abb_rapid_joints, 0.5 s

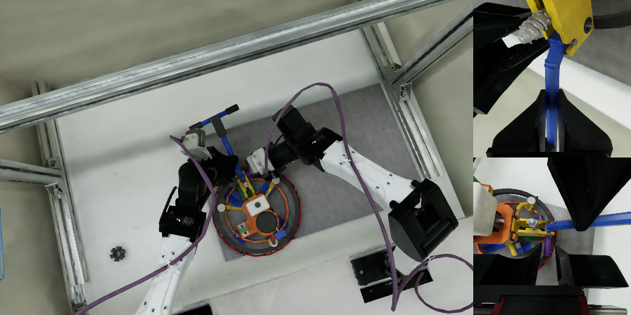R joints 25 116 79 -28 -56 -67, 346 -10 85, -13 85 -51, 97 21 11, 28. L joints -28 97 59 6 13 -38, 385 40 140, 64 -58 -50, 21 76 -61, 14. Camera 233 70 956, 18 -5 -98, -28 -96 0
T_ROB_R: MoveAbsJ [24.7,115.8,79.2,-28.3,-56.4,-67.3], vmax, fine, tool0;
T_ROB_R: g_MoveTo 28.0;
T_ROB_L: MoveAbsJ [-28.1,96.7,58.5,6.2,12.6,-37.5], vmax, fine, tool0;
T_ROB_L: g_MoveTo 13.6;

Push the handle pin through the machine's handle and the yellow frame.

T_ROB_R: MoveAbsJ [22.4,114.2,81.1,-35.3,-56.3,-70.4], vmax, fine, tool0;
T_ROB_R: g_MoveTo 29.9;
T_ROB_L: MoveAbsJ [-27.2,96.5,58.5,6.3,14.4,-36.9], vmax, fine, tool0;
T_ROB_L: g_MoveTo 0.0;
